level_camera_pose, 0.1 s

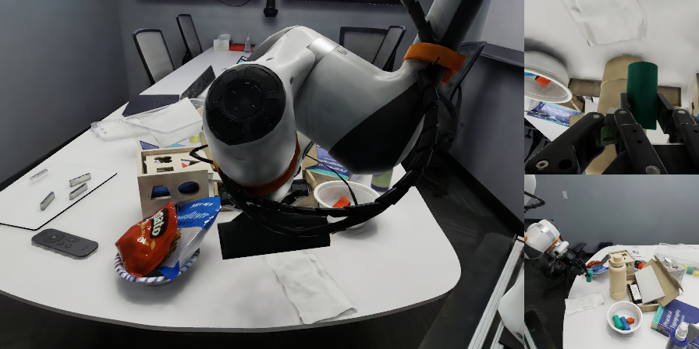R 19 319 528, 9 72 69, -99 15 -3, 29. Camera 457, 1 44 90, 100 -3 0
R505580382509572569401515497029

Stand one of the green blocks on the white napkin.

R501589382505558581400506503000
